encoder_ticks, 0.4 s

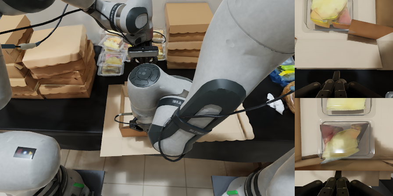R joints 37 2 20 -159 -19 163 70, 211 28 81, 10 1 -99, 7 -100 0, 0. L joints -1 35 -25 -107 10 127 145, 523 58 73, -24 -2 -97, -8 100 0, 0. Camera -101 -5 724, 59 5 -81, 5 -100 -3
2474,2070,2275,242,1837,3905,2844,0,2040,2445,1768,829,2160,3493,3698,0

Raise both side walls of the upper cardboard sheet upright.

2476,2063,2278,235,1841,3905,2846,0,2028,2532,1781,903,2175,3489,3703,0
